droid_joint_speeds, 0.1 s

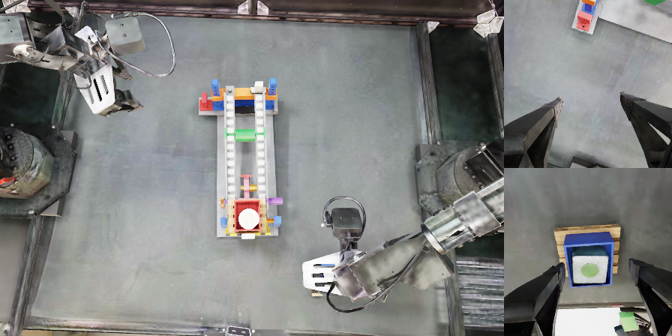R joints 34 9 27 -1 55 121, -197 -181 45, 1 -2 -100, 6 -100 2, 64. L joints 24 -29 44 2 51 -3, 118 214 174, 16 -38 -91, -91 -42 1, 61. Camera -209 -11 784, 29 0 -96, 3 -100 1

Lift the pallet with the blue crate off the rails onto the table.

[0.01, -0.22, -0.22, 0.00, 0.44, 0.01, 0.12, 0.00, 0.00, 0.00, 0.00, 0.00, 0.00, 0.15]
